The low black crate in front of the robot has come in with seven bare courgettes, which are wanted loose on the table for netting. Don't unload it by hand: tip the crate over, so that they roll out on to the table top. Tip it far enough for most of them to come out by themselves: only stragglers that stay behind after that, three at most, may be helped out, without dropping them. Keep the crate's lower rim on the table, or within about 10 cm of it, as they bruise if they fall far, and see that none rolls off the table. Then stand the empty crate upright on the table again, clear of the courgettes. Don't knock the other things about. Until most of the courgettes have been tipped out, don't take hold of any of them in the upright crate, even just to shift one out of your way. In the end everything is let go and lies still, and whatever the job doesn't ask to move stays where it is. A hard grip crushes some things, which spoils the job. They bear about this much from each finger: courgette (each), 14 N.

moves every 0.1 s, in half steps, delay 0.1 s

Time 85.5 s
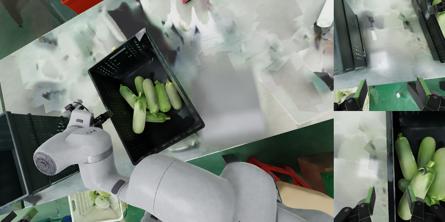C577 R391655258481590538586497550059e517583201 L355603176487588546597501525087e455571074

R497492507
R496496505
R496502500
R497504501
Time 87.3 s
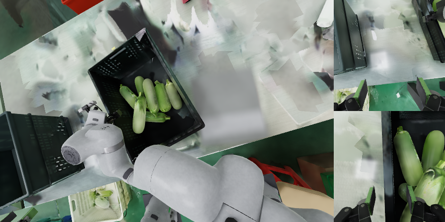C577 R391675261483590540587494549059e514590204 L354603176487588546597502525087e455571073

R504516495501498503489
R504516495499498502489
R504518495499498502474
R504518495499498504485
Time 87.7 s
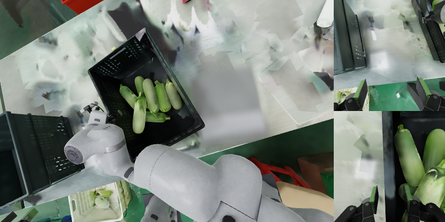C577 R391678260483590540587494549048e513591204 L355603176487588546597501525087e455571073

R504514495500498504460
R504514495499498504467
R507514494499498502468
R507514494499498502484
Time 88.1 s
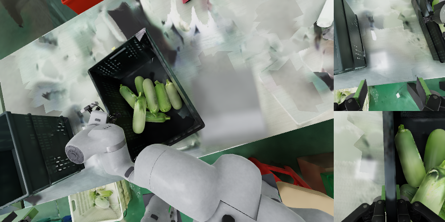C577 R390678261483590541587494549014e513591204 L355603176487588546597501525087e455571073

R507510492499498504487
R507510492499498504487
R507510492499498504487
R507510492
R507510492
R507510492
R507510492
R505476491497498507490
R505440491495498509490
R499400502492502514490
R495360513490504520490
R493336540488510525490
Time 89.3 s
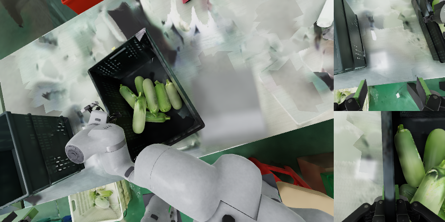C577 R391678261483590540587495548013e513591204 L355603176487588546597501525087e455571073

R490318565488514530490
R490312586489516534490
R493316596491518535490
R504320589493514536490
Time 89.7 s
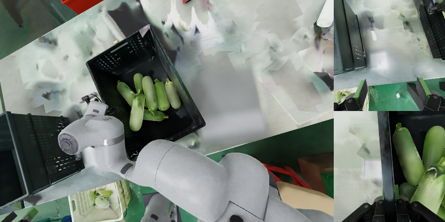C577 R391668268479591535591505541013e516589206 L355603176487588546597501525087e455571073

R514320580492512538490
R537316564491506544490
R561308554492502548490
R589298547492500555490
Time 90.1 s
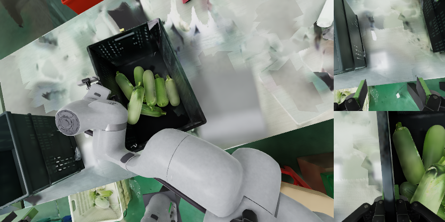C577 R395658279471590531592519533013e523587209 L355603176487588546597501525087e455571073

R616294543491498557490
R638300543490500558490
R650308544492500559490
R659328545493502557490
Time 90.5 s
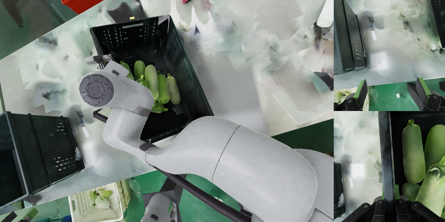C577 R410640288450584522585543530014e542576212 L355603176487588546597501525087e455571073

R659346545495504556490
R653368542495506556490
R649384543496506554490
R645402546494506554490
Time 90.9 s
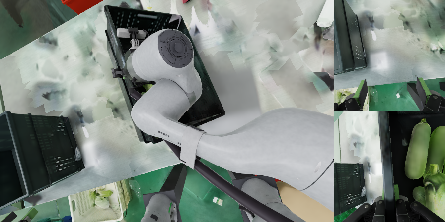C577 R434627296430570515572566524013e567569210 L355603176487588546597501525087e455571073

R643414551493504555490
R641428557491502561490
R644440560488502564490
R645456558488500564490
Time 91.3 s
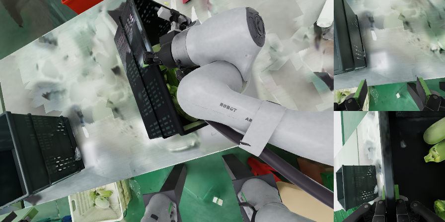C577 R457621303418556514558580517013e589573210 L355603176487588546597501525087e455571073

R642470555488500564490
R627482547489500560490
R614492538489498556490
R586498527492498548490
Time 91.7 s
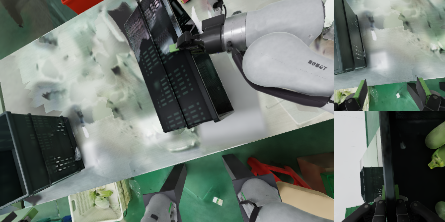C577 R481622313407536512537592510013e611588213 L355603176487588546597501525087e455571073

R562502518495498541490
R534500507496496533490
R516500498498494527490
R501498492498494521490
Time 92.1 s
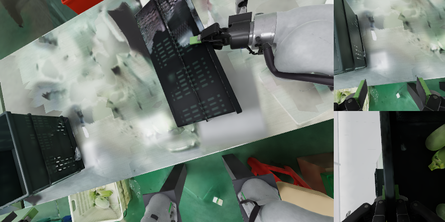C577 R495625319403521513521598505013e622602213 L355603176487588546597501525087e455571073

R494496489500492517490
R490492487498492521490
R492490486497492525490
R491490486498494523490
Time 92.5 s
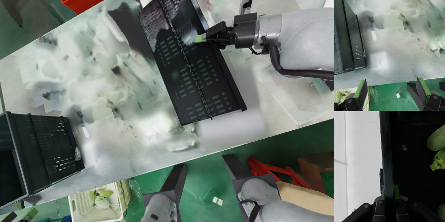C577 R498626320402515512515599503013e624607213 L355603176487588546597501525087e455571073

R491492486499494519490
R492492488498496516490
R492492488499496514490
R492492488499496514490
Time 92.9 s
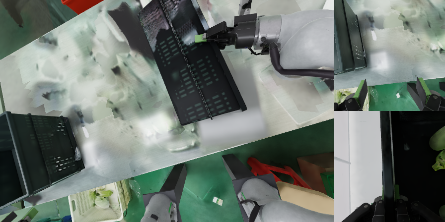C577 R498626320401512512513599503014e625609213 L355603176487588546597501525087e455571073

R492492488499496514490
R492492488499496514490
R492492488499496514490
R492492488499496514490
R492492488499496514490
R492492488499496514490
R492492488499496514490
R490492487499496514490
R505492498500498511490
R521494508502500507490
R526492510499500513490
R532490512497500518490
R532490510497500518490
R532490512497500518490
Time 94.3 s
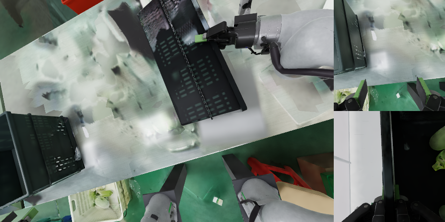C577 R498626320401512511512599503014e625610213 L355603176487588546597501525087e455571073

R530490512498502516490
R530490512496502516490
R530490512496502516490
R528490511496502516490
R528490511496502516490
R528490511496502516490
R528490511496502516490
R528490511496502516490
R528490511496502516490
R528490511496502516490
R528490511496502516490
R569484527494502521490
R610480543492502527490
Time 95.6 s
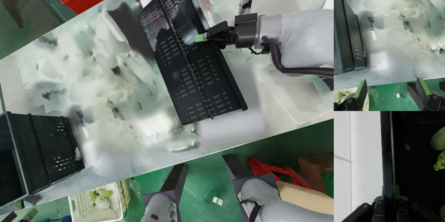C577 R499626320401511510511599503015e625611214 L355603176487588546597501525087e455571073

R634482552490504532490
R649484558489506539490
R648488560488510541484
R641492557490510543482
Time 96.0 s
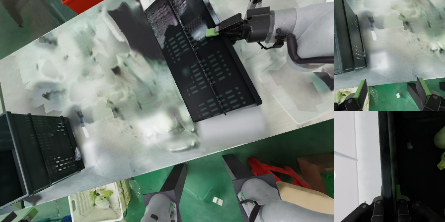C577 R509625324400505507504600499019e626614213 L355603176487588546597501525087e455571073

R626494551490510543480
R614498544490508541478e519554490
R597498538490508537477e514538492
R500500500500500500476
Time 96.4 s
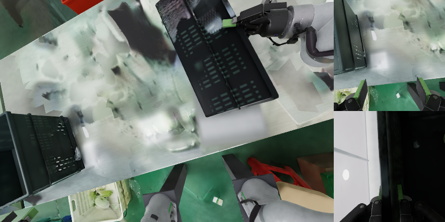C577 R520625328400495508494600495024e628620212 L355603176487588546597501525087e455571073

R500500500500500500476
R494502500502502494475
R494502500502502494475
R494502500501502496475
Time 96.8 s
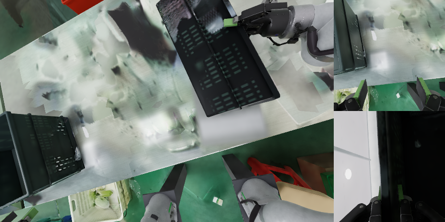C577 R520625329400493507493600495025e628619212 L355603176487588546597501525087e455571073

R494502500e503508499
R494500500e503510499
R494502500
R494500500
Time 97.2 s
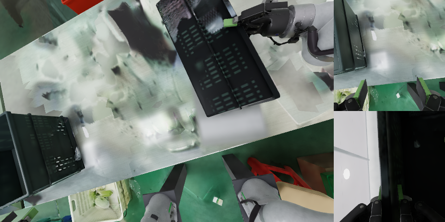C577 R520625329400494507494600496024e628618212 L355603176487588546597501525087e455571073

R494500500
R494500500
R484480496500506500490
R475462492504510500490
R453450484506510496490
R431438473505508493490
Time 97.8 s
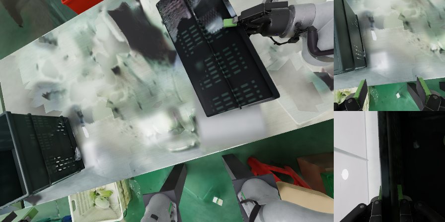C577 R520625329400496508496600497023e628618212 L355603176487588546597501525087e455571073

R406440461507504492490
R387440448508500490490
R374442438509498488490e475436503
R367446433509496488490e470432505
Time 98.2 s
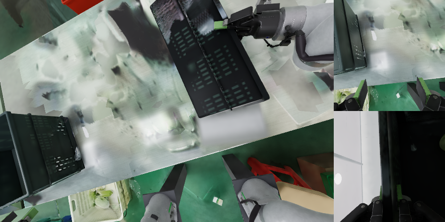C577 R512624327401502512502600499021e627614212 L355603176487588546597501525087e455571073

R372458433509496488490
R380472434508496490490
R403484441505496493490
R422496446503494497481
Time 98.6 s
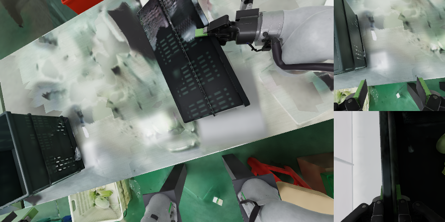C577 R497624323401510513511599503018e623608214 L355603176487588546597501525087e455571073

R448498452503494499483e492482499
R500500500500500500486
R500500500500500500486
R502500501500500500486
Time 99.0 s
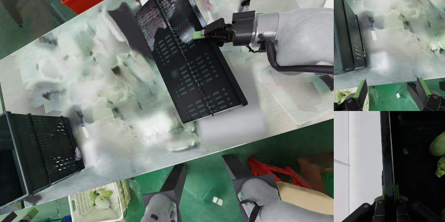C577 R497626324402513514513599503013e622607215 L355603176487588546597501525087e455571073

hold
R482496476502496501540
R461492451504490501540
R484488459504490501540
R512478475504494501540
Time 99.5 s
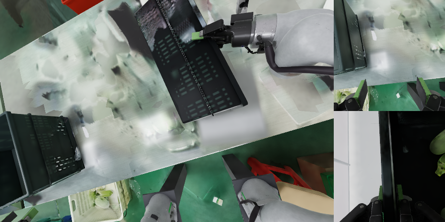C577 R495627322402513513513599503030e622607215 L355603176487588546597501525087e455571073

R559468497504494501540
R596458514504494501538
R618456529504498501496
R620456534504500501484
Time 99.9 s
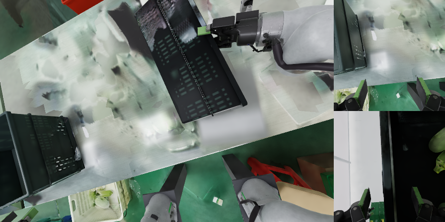C577 R502625323401512511512599503081e624607213 L355603176487588546597501525087e455571073

R581466519504500500473
R541472505503498497489
R510478497e494474493
R498482493
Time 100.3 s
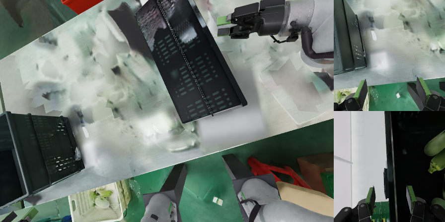C577 R515623327401511511511599503059e626607211 L355603176487588546597501525087e455571073

R498482495
R500482496
R501482496
R503484499
